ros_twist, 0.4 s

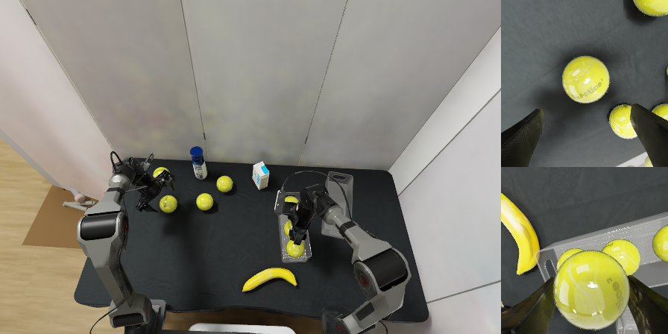R 280 -157 136, -4 9 -100, 98 -18 -6, 64. L 388 320 101, 4 -26 -96, 86 -47 17, 92. Camera -91 0 1060, 55 0 -83, 4 -100 2

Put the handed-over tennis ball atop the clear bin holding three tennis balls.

right_twist: {linear: {x: 0.000, y: -0.001, z: -0.001}, angular: {x: 0.01, y: 0.01, z: -0.01}}
right_gripper: {position: 0.049}
left_twist: {linear: {x: 0.000, y: 0.000, z: 0.000}, angular: {x: -0.01, y: 0.00, z: -0.01}}
left_gripper: {position: 0.092}
